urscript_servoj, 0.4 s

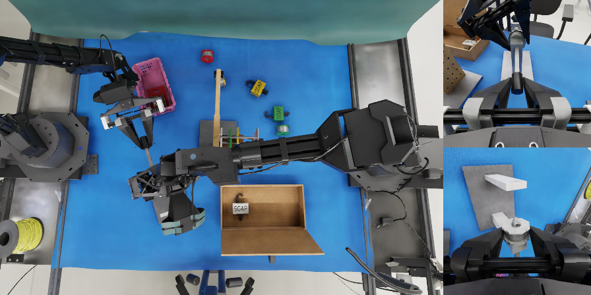R joints 9 36 -25 10 50 -106, -110 140 112, -18 43 -88, -30 83 47, 38. L joints 41 10 45 -63 80 147, 2 180 113, -88 -32 -34, -34 94 0, 18. Camera -132 -15 771, 19 0 -98, 2 -100 1
servoj([0.1486, 0.6363, -0.4395, 0.1779, 0.8712, -1.8494]) # right
rq_move(106) # right
servoj([0.7087, 0.1753, 0.7818, -1.0922, 1.4033, 2.5713]) # left
rq_move(186) # left

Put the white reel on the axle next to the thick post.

servoj([0.1472, 0.6379, -0.4412, 0.1837, 0.8805, -1.8601]) # right
rq_move(52) # right
rq_move(199) # left
